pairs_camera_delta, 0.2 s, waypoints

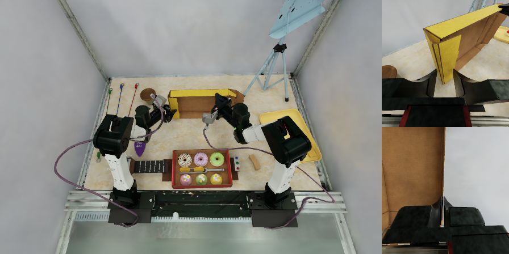R 124 -149 977, -63 -63 45, -7 -54 -84, 3. L -97 -97 1058, 68 -59 44, 73 56 -39, 43. Camera 960, -4 -50 -87

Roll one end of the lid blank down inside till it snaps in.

R: position x=-1 y=+3 z=+4 rotation rx=-1.4 ry=+0.0 rz=+0.1 grip=-3 | L: position x=-1 y=+3 z=+4 rotation rx=-1.3 ry=+0.0 rz=-0.6 grip=-1
